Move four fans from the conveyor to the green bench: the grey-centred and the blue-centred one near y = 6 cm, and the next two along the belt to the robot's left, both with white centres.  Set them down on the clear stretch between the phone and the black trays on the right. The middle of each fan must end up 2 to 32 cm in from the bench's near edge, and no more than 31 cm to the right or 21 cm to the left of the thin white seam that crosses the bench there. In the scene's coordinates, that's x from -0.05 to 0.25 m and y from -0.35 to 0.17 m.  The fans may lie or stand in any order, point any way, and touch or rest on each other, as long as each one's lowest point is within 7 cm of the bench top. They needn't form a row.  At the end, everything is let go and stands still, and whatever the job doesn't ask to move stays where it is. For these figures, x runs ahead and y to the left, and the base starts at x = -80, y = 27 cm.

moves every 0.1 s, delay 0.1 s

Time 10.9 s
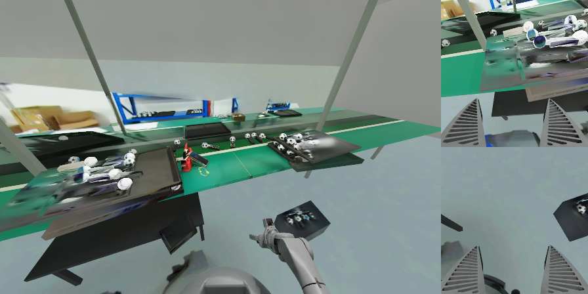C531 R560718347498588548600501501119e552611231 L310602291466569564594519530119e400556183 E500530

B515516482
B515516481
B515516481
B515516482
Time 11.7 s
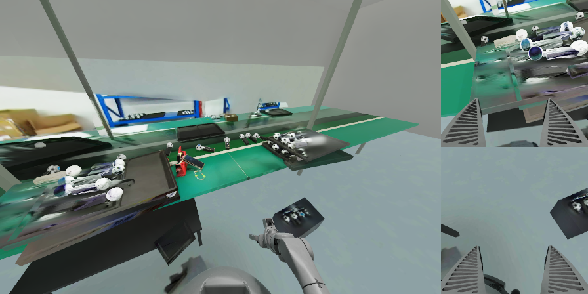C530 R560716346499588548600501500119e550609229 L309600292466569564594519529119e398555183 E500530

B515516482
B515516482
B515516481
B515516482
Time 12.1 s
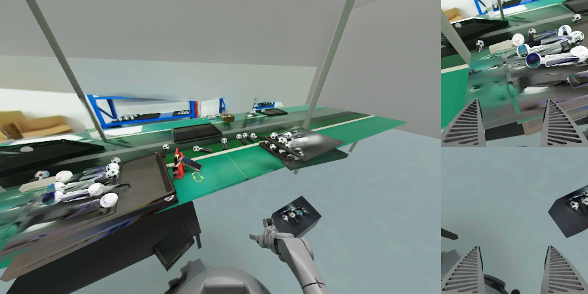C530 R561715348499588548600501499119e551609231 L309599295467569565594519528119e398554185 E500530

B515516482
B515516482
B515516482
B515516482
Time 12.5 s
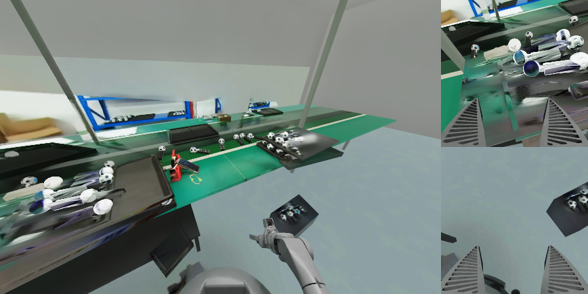C530 R561716346499588548600501500119e551609230 L310600293467569565594519529119e399554184 E500530

B515516481
B515517482
B515517481
B515517482
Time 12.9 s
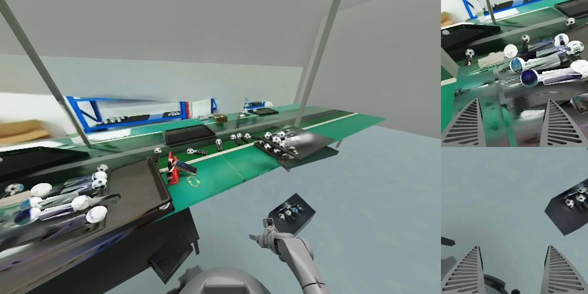C530 R564718347498588548600501501119e555612231 L313602291466569564594519530119e403557183 E500530

B515516482
B515516482
B515516482
B515516481
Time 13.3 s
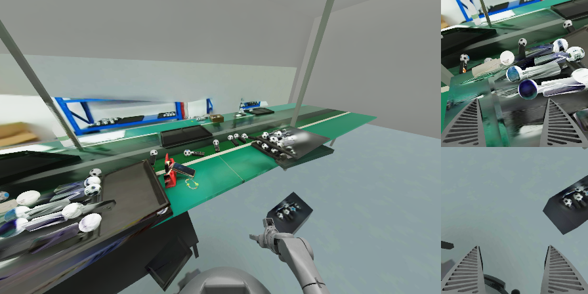C530 R557718346498588548600501501119e548612230 L306602290466569564594519530119e396557182 E500530

B515516482
B514516482
B514516482
B514516482
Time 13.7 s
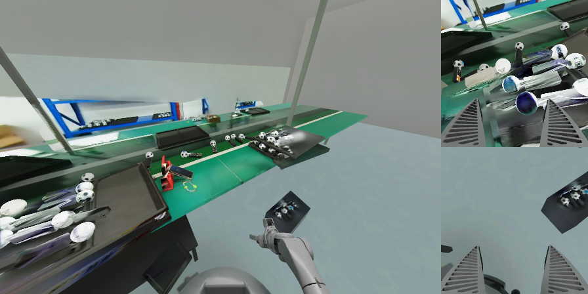C530 R563716346499588548600501499119e552610230 L311600295467569565594519528119e399555185 E500530

B515516481
B515516481
B515516481
B515516482
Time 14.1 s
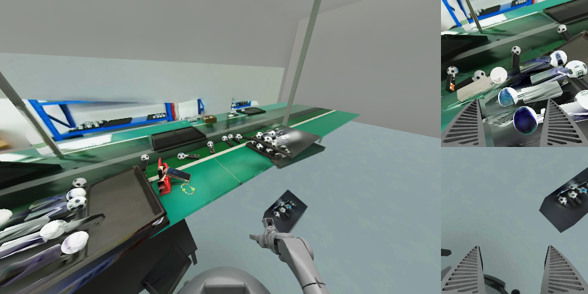C530 R567717347499588548600501500119e558610231 L316601292466569564594519529119e406555183 E500530

B514516482
B514516482
B514516482
B515517482
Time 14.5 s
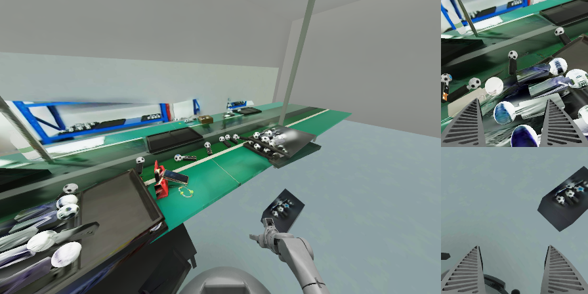C530 R560715347499588548600501500119e551609230 L309599292466569564594519529119e398554183 E500530

B515517482
B515517482
B515516482
B514516482
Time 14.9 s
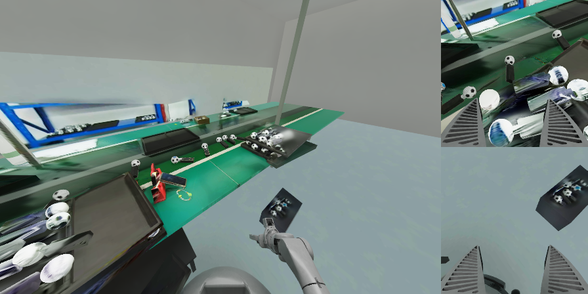C530 R560715342499588548600501499119e550608226 L309599289467569565594519528119e397554180 E500530

B514516482
B514516482
B514516482
B515516481
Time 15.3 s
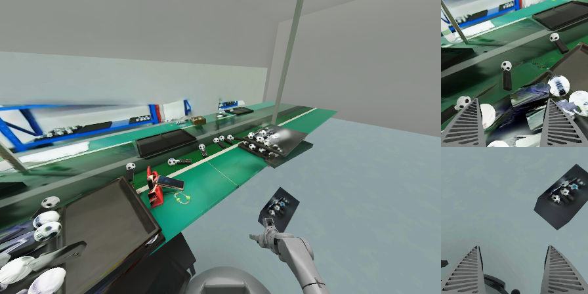C530 R562720347499588548600501500119e553613230 L311604292466569564594519529119e400559184 E500530

B515516481
B515516481
B514516482
B514516482
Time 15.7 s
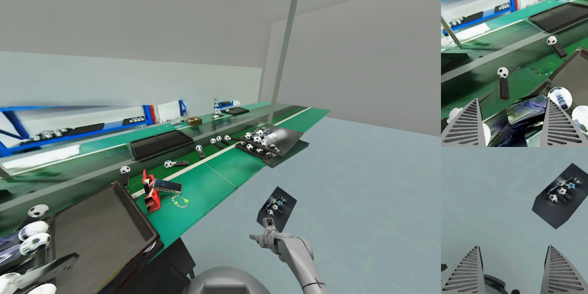C530 R562715346498588548600501501119e554608229 L311599289466569564594519530119e402553181 E500530

B510513487
B507510492
B504506496
hold
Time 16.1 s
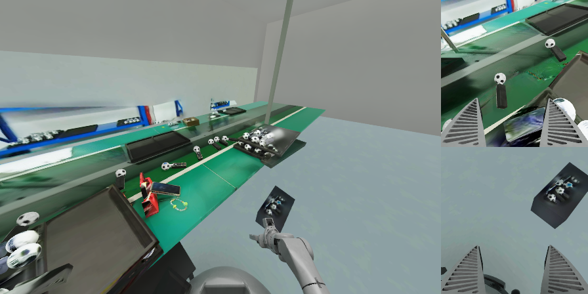C530 R561715346499588548600501500119e552608230 L310599292466569564594519529119e400554183 E500530

hold
hold
hold
L497504504500500499460
L494508509500500498460
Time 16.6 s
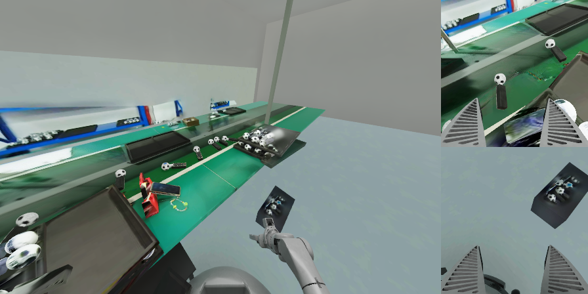C530 R561715346499588548600501500119e552608230 L310600292466569564594519529109e399554183 E500530

L488516519500499497477
L483521528500498497500
L476529537498496497500
L470534543497495497500
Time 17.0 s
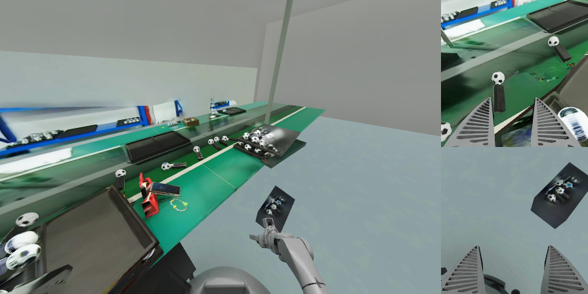C530 R561715346499588548600501500119e552608230 L305609299468571562594515531075e393554192 E500530

L468536545494495498500
L466535545492494500500
L468526540490493502500
L470516533489493503500
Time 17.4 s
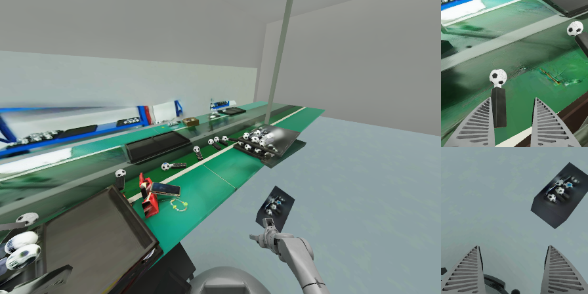C530 R561715346499588548600501500119e552608230 L293627315466579551592516536075e382553214 E500530

L476504522488493503500
L480494514488494502500
L486487507489495502500
L488480502492494503500
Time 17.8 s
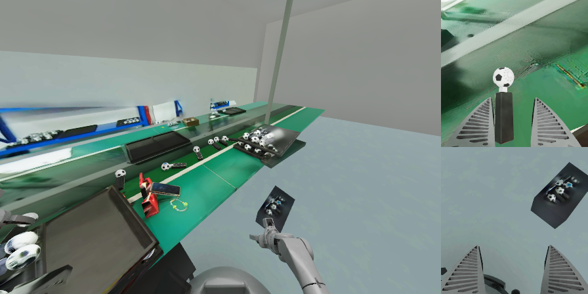C530 R561715346499588548600501500119e552608230 L286634321461586534589525538075e377545236 E500530

L493483501495496502500
L496488500497497500500
L498493499
L500494501
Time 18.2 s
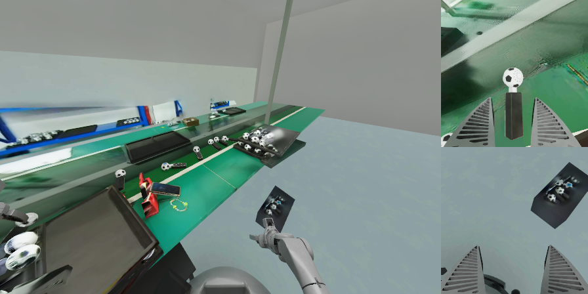C530 R561715346499588548600501500119e552608230 L282629321456587523586532540075e377538247 E500530

L502499500
L502500500
L502501499
L502501499
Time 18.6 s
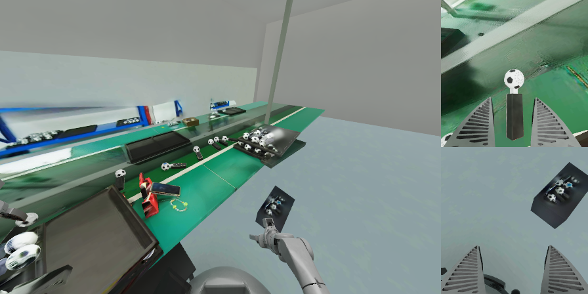C530 R561715346499588548600501500119e552608230 L282628321456587523586532541075e377537248 E500530

hold
L501502499
hold
hold
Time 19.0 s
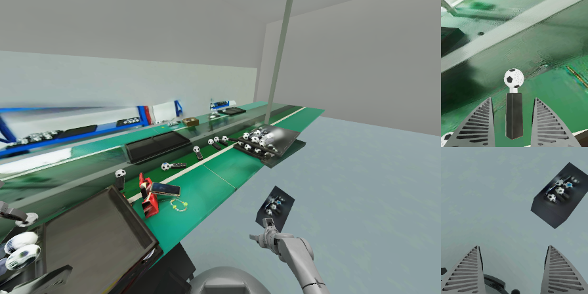C530 R561715346499588548600501500119e552608230 L282628321457587523586532541075e377537248 E500530

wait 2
L499503501
L497507502
L492513505501499501500
L489518508502498502500
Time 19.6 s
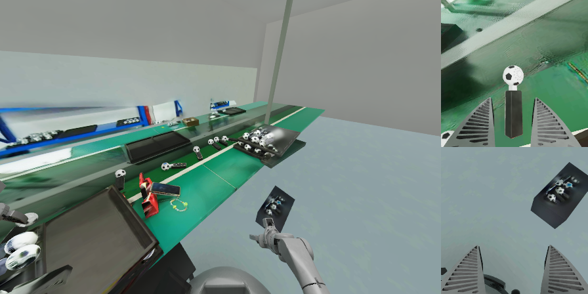C530 R561715346499588548600501500119e552608230 L282632320457588521586532541075e377538249 E500530

L488522506501498502500
L487525501499499501500
L489519499
L493512502501499500500e502510511
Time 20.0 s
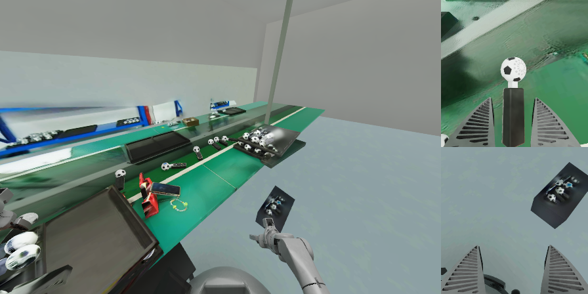C530 R561715346499588548600501500119e552608230 L278643319456588518584533542075e378543255 E500530

L494511496
L500511501500500499500
L497506499
L497503501
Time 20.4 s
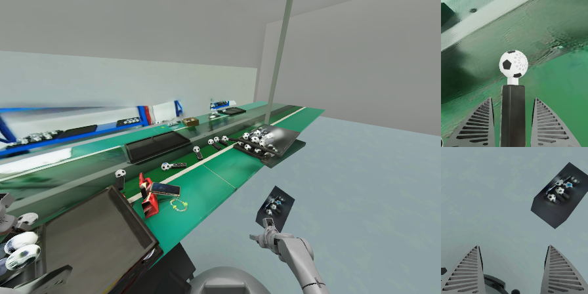C530 R561715346499588548600501500119e552608230 L277648317457589517584533543075e378546258 E500530

L497500501
L497499500
L496499500
L496498500
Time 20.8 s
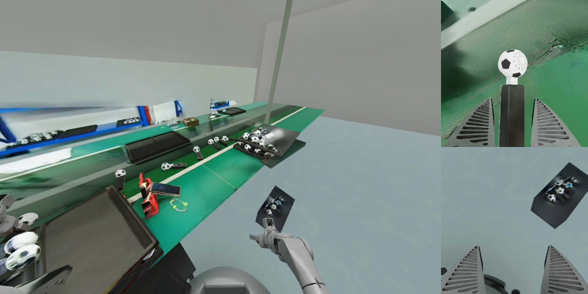C530 R561715346499588548600501500119e552608230 L277649317457589517584533543075e379546259 E500530

L497498501
L497498501
L498499500
hold
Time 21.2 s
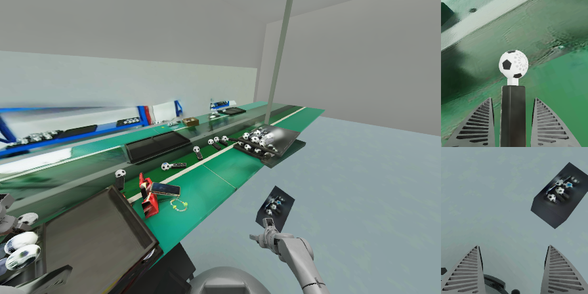C530 R561715346499588548600501500119e552608230 L277649317456588517584533542075e379546259 E500530

hold
hold
hold
L500500500499500500460e501499505
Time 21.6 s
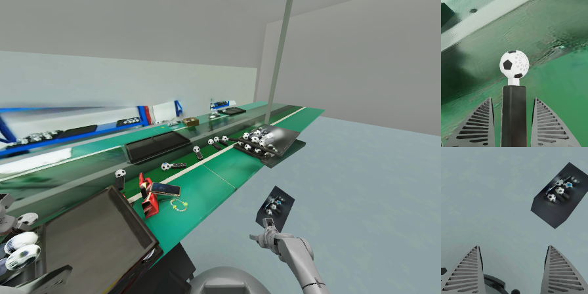C530 R561715346499588548600501500119e552608230 L277649317456588517584534542075e379546259 E500530

L500500500499500500460e501499505
L499498501500499500460
L500499500500500500460
L500500499500500500460
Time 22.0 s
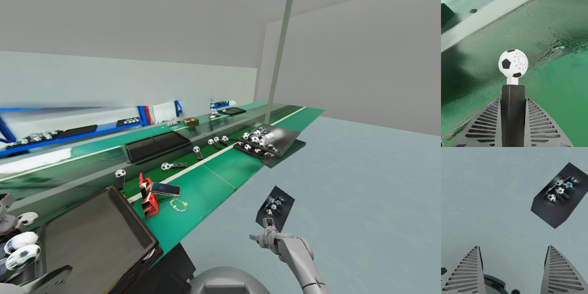C530 R561715346499588548600501500119e552608230 L276649317456588517584534542043e379546259 E500530

L501501499500500499460
hold
L499498502
L499493504
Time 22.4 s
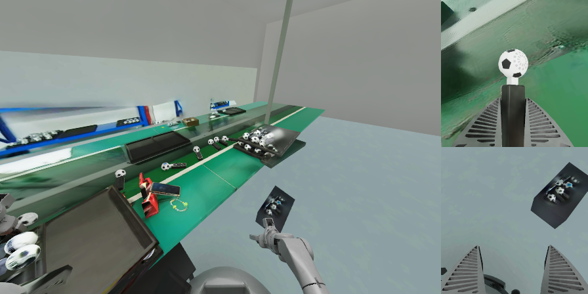C530 R561715346499588548600501500119e552608230 L277649317457589517584533542043e379545260 E500530

L500487506499501500490
L504475514
L507466520500502500490
L515466534502505498490
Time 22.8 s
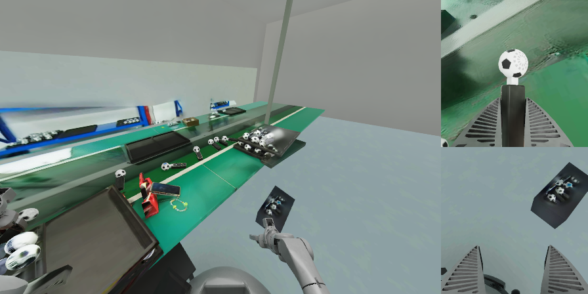C530 R561715346499588548600501500119e552608230 L278642321457589517585534540043e379543262 E500530

L522471541503507497490
L532476554505510496490e501498505
L537482557505512496490
L546490559505513495490
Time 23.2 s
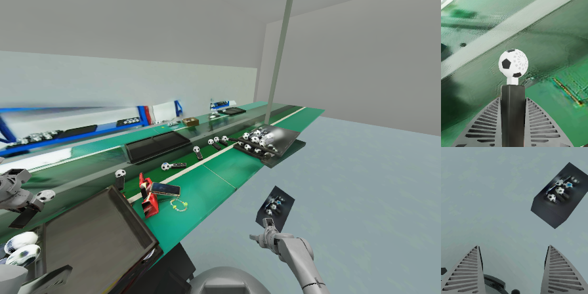C530 R561715346499588548600501500119e552608230 L287632339462589525591529531043e379540264 E500530

L545489557505514496490
L547490555504515497490
L548490555504515498490
L551490555505516499490
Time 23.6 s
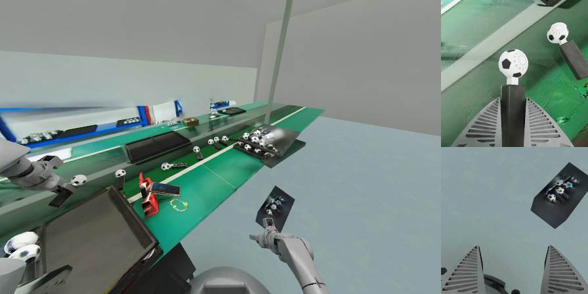C530 R561715346499588548600501500119e552608230 L306628361473589537596523514043e380541267 E500530

L552491553505517499490
L556494550504517499490
L557492549504517499490
L558490548504518501490
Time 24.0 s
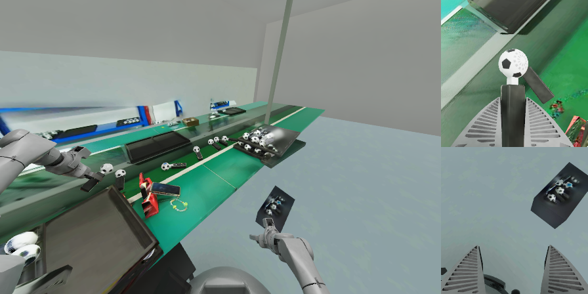C530 R561715346499588548600501500119e552608230 L324626379482587546597522495043e381543270 E500530

L558490547504518502490
L560491544504519502490
L561489543505519502490
L563490540505519503490
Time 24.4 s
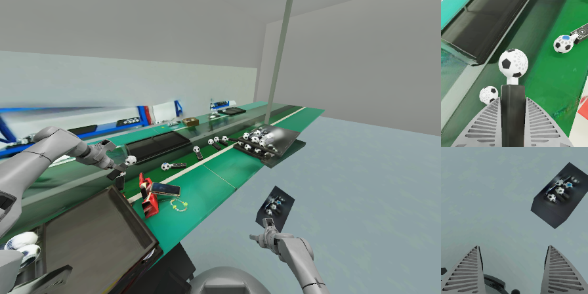C530 R561715346499588548600501500119e552608230 L350623399494584554592526469043e383545275 E500530

L565493537504520504490
L567497532503521505490
L569498529503521505490
L571502522502521504490
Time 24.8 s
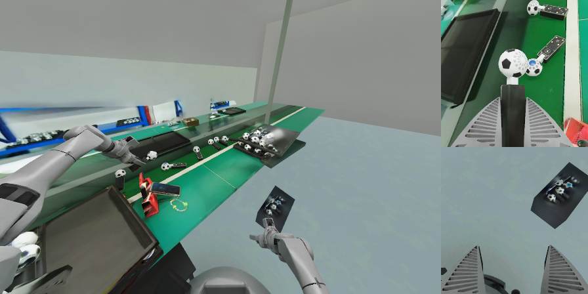C530 R561715346499588548600501500119e552608230 L376622413505581558578533447043e386548281 E500530

L572504516502521504490
L572507509501521504490
L573511504499521504490
L572513499499520504490
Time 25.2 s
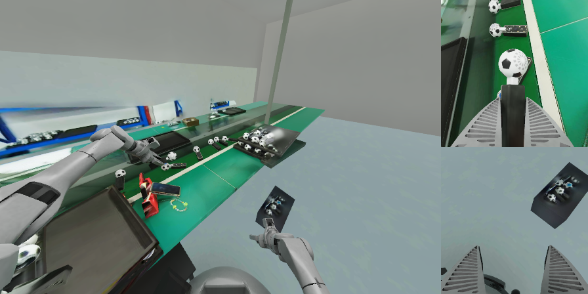C530 R561715346499588548600501500119e552608230 L401625418515581556560538430043e389550285 E500530

L572512497499520503490
L571514492498521503490
L570514491497520503490
L559514492497516503490
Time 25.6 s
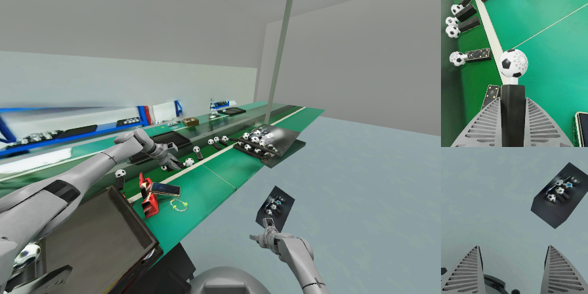C530 R561715346499588548600501500119e552608230 L432633415527584546532537413043e395553291 E500530

L549515494498513503490
L530517498498508503490
L518519501498504502490e513496515
L509516503498501502490e510493512
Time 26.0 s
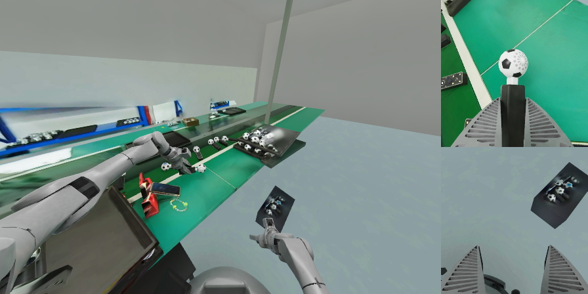C530 R561715346499588548600501500119e552608230 L450641412530587539517535408043e400555297 E500530

L504508505
L503504505500500501490
L502506502
L501503502
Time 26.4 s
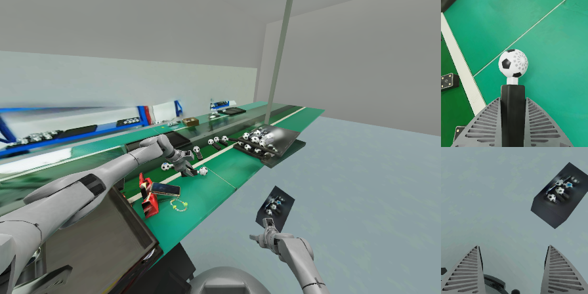C530 R561715346499588548600501500119e552608230 L452645413529588537516534407043e403554300 E500530

hold
hold
hold
hold
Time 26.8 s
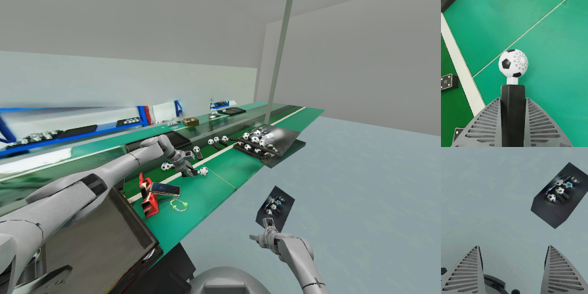C530 R561715346499588548600501500119e552608230 L452646413529588537516534407043e404554300 E500530

hold
hold
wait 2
L500499500499500500534
L500499500499500500534
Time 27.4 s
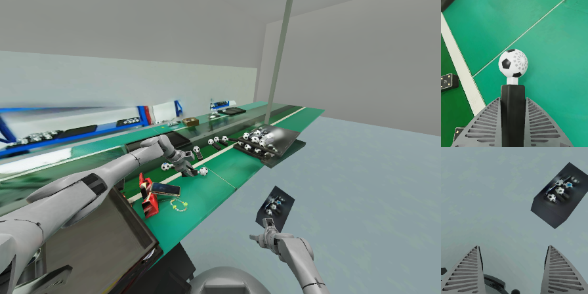C530 R561715346499588548600501500119e552608230 L452646413529588537516534407044e404554301 E500530

L500500499500500500530
L500501498500500500507
hold
hold
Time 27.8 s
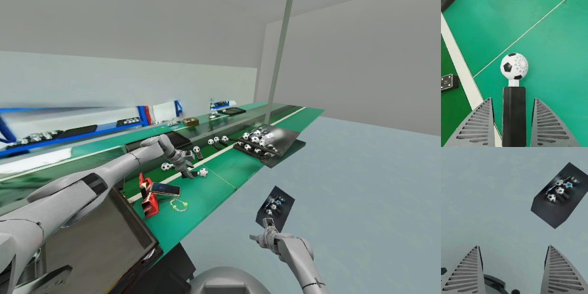C530 R561715346499588548600501500119e552608230 L452646413529588537515534407075e404554301 E500530

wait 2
L496496497
L493491495499500501500
L485481489499498502500
L479471487500497502500
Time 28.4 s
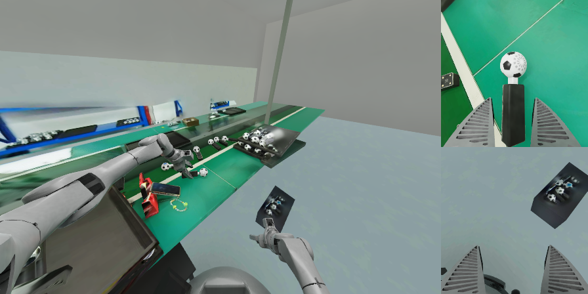C530 R561715346499588548600501500119e552608230 L450643412528589537515534407075e402553299 E500530

L463469490500491502500
L452472492499486501500e479478484
L442475498500481500500e481478484
L432472508503477500500
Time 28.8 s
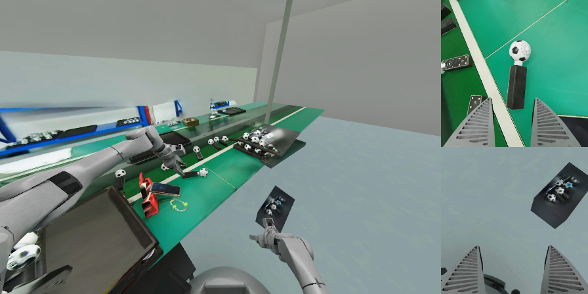C530 R561715346499588548600501500119e552608230 L438634408522590539524533409075e395548294 E500530

L430476508503475498500
L431483503501475497500
L429489499501475496500
L429490499501475496500
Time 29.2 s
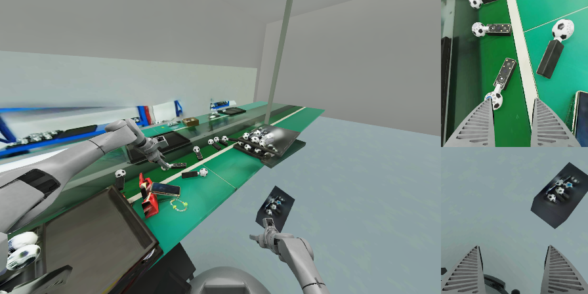C530 R561715346499588548600501500119e552608230 L407622412508587549557536426075e389543288 E500530

L428495493501475495500
L429495491502475494500
L428501484501476493500
L431504479500477492500
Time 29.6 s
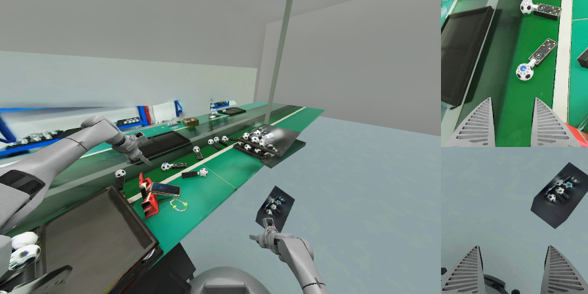C530 R561715346499588548600501500119e552608230 L382618411498585552579534448075e387542284 E500530

L433509472500477492500
L436511468500478491500
L438517461499479490500
L440517458499479490500
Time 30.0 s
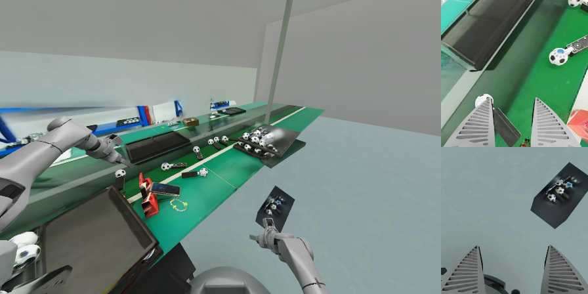C530 R561715346499588548600501500119e552608230 L351619400491585552595522480075e384542278 E500530

L443518454499480491500
L445518452500480491500
L447520449500480491500
L449521448500481491500
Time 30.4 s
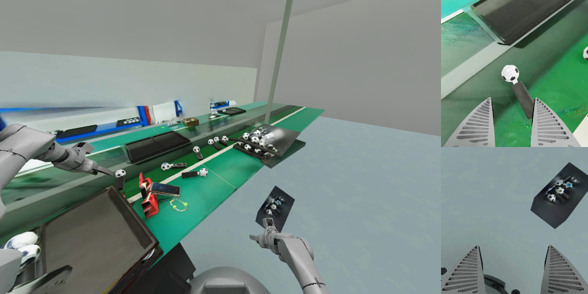C530 R561715346499588548600501500119e552608230 L328624383488585551599509508075e381541271 E500530

L457518453500484493500
L464513460500486495500
L476509473500491497500
L485506482501494498500
